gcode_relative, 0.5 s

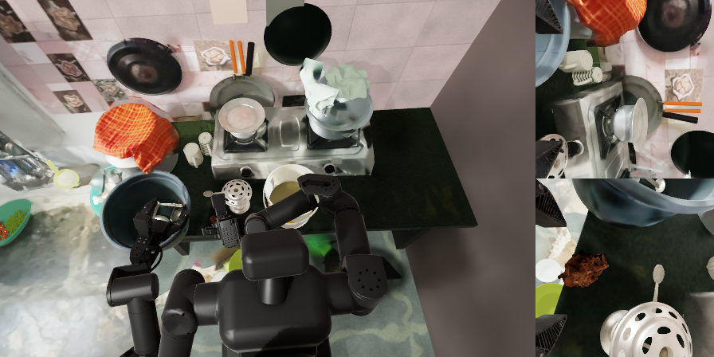R 327 191 141, 41 29 -87, 28 -94 -18, 94. L 372 334 306, 93 -25 -27, -26 -97 -1, 108. Camera -97 5 1289, 48 -1 -88, -6 -100 -2

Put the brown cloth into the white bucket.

T1 G91 G1 X1.6 Y8.2 Z-11.3 A0.6 B-0.3 C-0.9 S94.4
